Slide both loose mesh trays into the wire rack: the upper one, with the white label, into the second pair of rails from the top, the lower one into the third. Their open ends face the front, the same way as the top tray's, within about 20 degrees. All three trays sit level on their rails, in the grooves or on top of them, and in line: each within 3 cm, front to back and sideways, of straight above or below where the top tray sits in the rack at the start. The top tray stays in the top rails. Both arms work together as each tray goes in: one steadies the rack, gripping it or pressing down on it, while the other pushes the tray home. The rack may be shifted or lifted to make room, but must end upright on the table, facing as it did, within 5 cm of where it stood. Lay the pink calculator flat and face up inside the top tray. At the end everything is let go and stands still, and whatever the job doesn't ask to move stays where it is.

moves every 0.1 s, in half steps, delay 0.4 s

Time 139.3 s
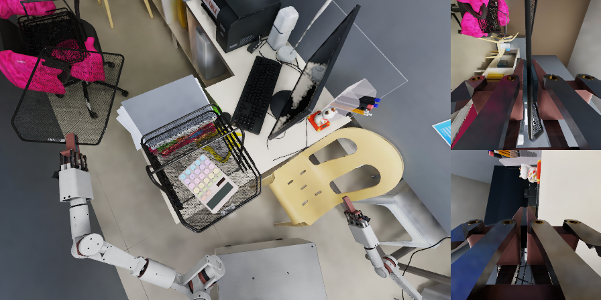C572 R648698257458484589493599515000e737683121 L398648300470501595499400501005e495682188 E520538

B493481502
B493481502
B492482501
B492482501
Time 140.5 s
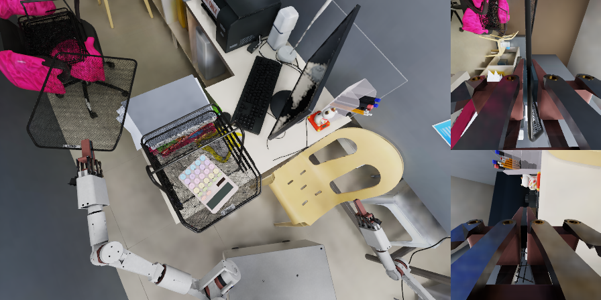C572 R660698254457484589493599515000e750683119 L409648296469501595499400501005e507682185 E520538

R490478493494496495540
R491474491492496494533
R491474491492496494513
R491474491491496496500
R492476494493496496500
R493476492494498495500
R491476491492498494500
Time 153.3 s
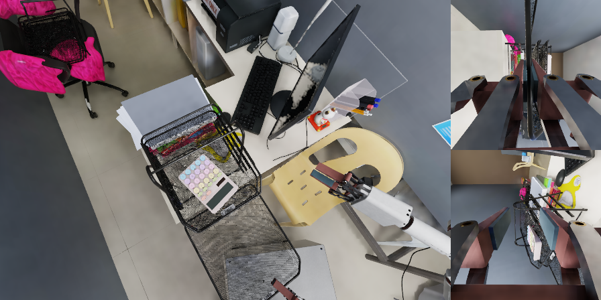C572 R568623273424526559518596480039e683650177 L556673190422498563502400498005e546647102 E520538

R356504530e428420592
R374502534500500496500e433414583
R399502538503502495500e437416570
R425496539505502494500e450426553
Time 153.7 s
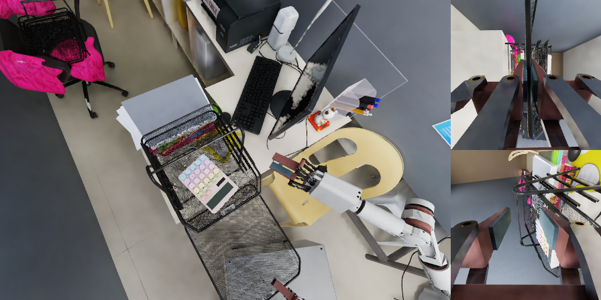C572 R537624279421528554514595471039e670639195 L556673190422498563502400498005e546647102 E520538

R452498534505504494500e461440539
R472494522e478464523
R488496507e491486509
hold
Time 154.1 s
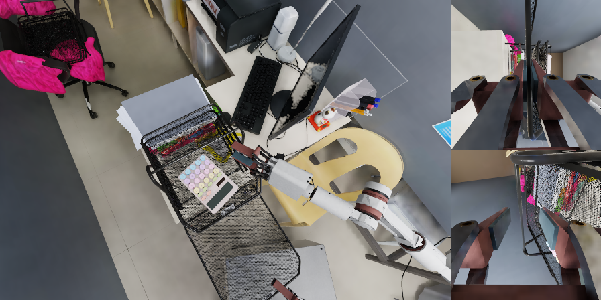C572 R517625286422529555515595471039e659625208 L556673190422498563502400498005e546647102 E520538

hold
hold
hold
R496502505 L500498504
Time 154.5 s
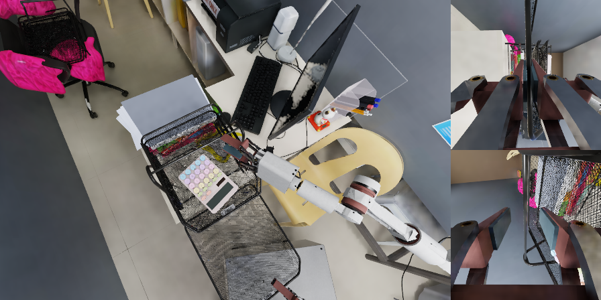C572 R512624290423530557517595473039e655618213 L556673190422498563502400498005e546647102 E520538

R492504507 L498494508
R490504506 L497494510
R490502506 L498494508e510492485
R490502506 L498494508e511490481
R493502505e486502489 L498496504
R494502504e486504487 L500496504
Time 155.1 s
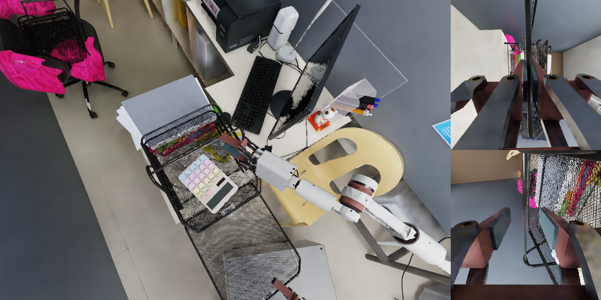C572 R511625291423530557516595473039e654617213 L556672191422498563502400498005e546647102 E520538

R494502504 L499496506
R494502504 L499496506501502498497
R494502504 L500496504
R496500503 L499498502
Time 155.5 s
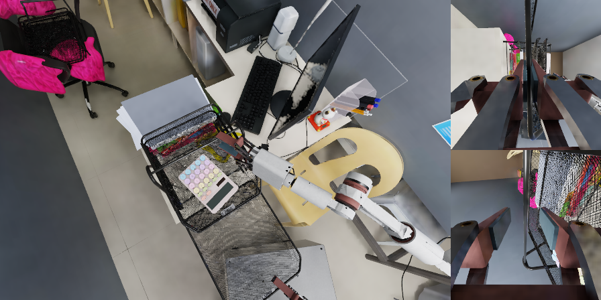C572 R509625292423530557517595474039e651616212 L556671193423497563502400498005e547646100 E520538

R496502503 L498498504e508494493
R496502503 L500498504e508494493
R496500503 L499498502
R496500503e491502491
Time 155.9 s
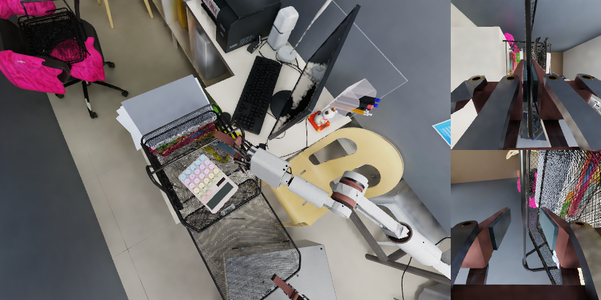C572 R508626293423530557517595473039e650616212 L556671194423498564501400498005e547646100 E520538

R496502503e490504488 L499498502
R495502502 L500498504
R496502503 L500498504
R496500503 L498498504
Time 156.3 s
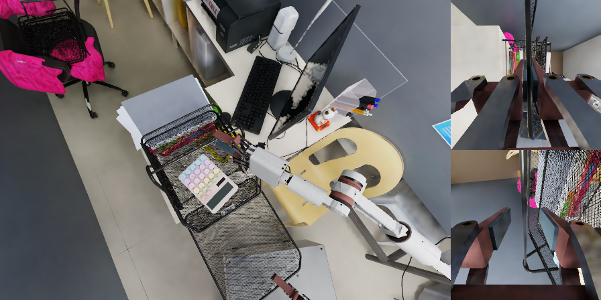C572 R507626293423530557517595474039e649615211 L556670195423498564501400498005e547646099 E520538

R496500503 L498496504499500497497
R496500503 L500496504
R496502503
hold
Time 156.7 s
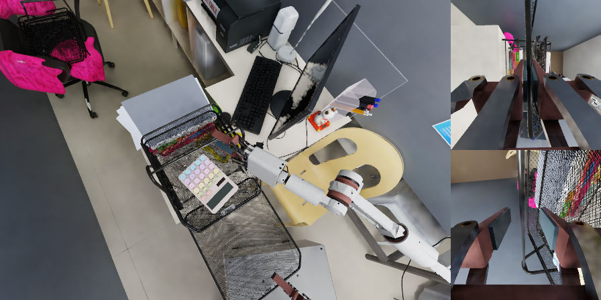C572 R506627294423530557517595473039e647615210 L555670195423498564501400498005e547646100 E520538

hold
hold
hold
R500498500500500500460
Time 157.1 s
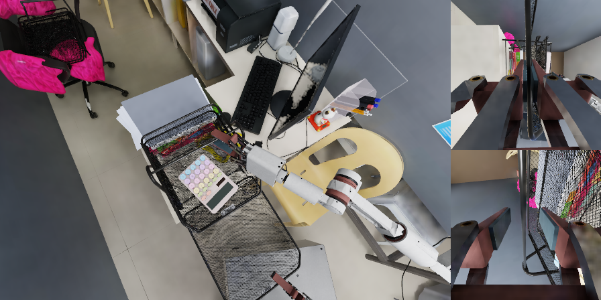C572 R506627294423530557517595473039e647615210 L555669196423499564500400498005e547646100 E520538

R500498500500500500460
R500500500500500500472
R500500500500500500492
R500500500500500500495
R500500500500500500495
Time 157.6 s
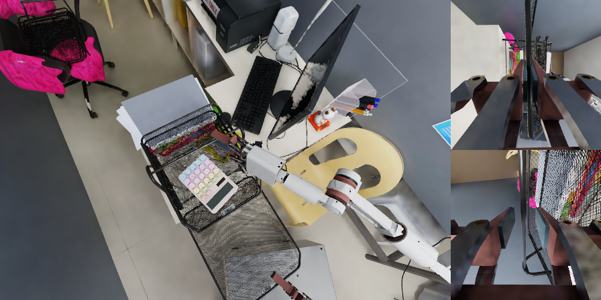C572 R506626294423529557516595473009e647614210 L555669196423499564500400498005e547646100 E520538

R500500500500500500495
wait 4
L498498504
L496498507
L494498513
L491498518500498500497
L488498521
L486498524
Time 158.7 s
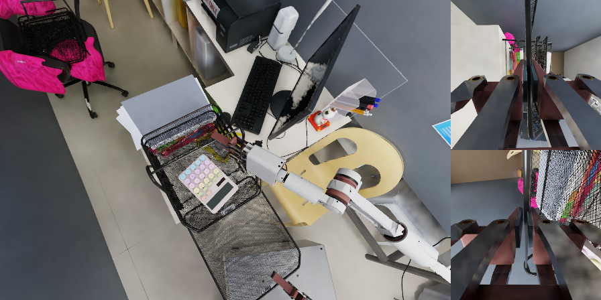C572 R506626295423529557516595473006e647614211 L555669196423499564500400498005e547646100 E520538

L484498523
L484498523
L486500524
L486498524
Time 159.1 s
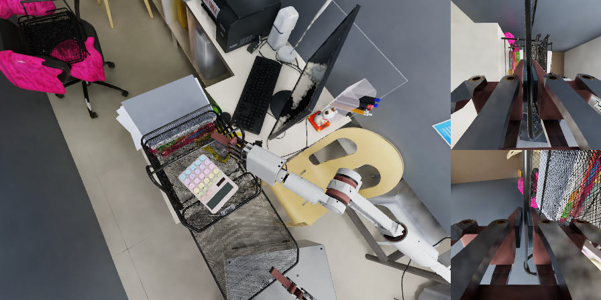C572 R506626295423529557516595473006e647614211 L553669201422499563500400498005e547647102 E520538

L486498524e482510523
L484498523e481512524
L485496526
L486498524
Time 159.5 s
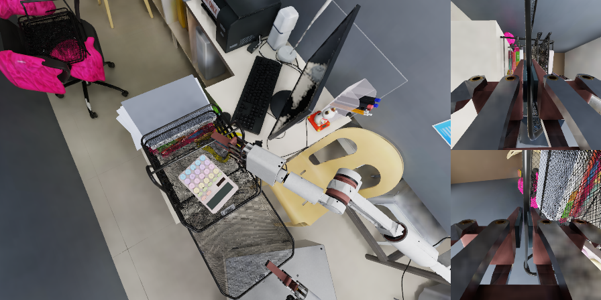C572 R506626295423529557516595473006e647614211 L550669205422499563500400498005e546648104 E520538

L486500524
L486498524
L486498524
L484498523e481510524
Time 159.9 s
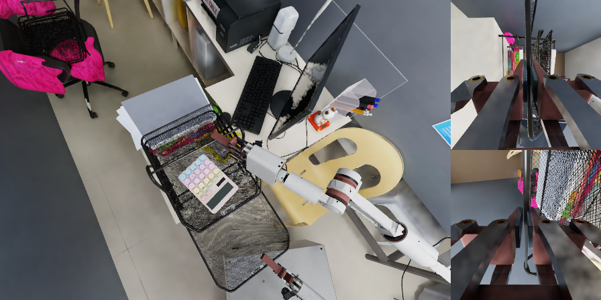C572 R506626295423529557516595473006e647614211 L547669211422499563500400498005e543650108 E520538

L484498523e481510526
L482498527
L485498526
L486498524
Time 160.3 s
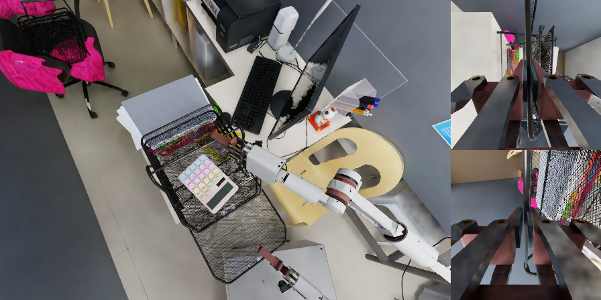C572 R506626295423529557516595473006e647614211 L544669215422499563499400499005e541650111 E520538

L486498524
L486498524
L484496523e481508526
L484498523e479508530
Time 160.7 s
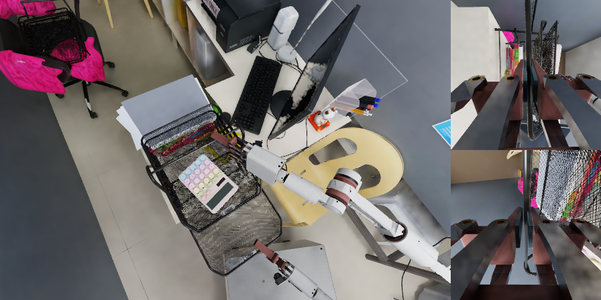C572 R506626295423529557516595473006e647614211 L541669221422499563499400498005e538652116 E520538

L483498525
L485496526
L485496526
L486498524
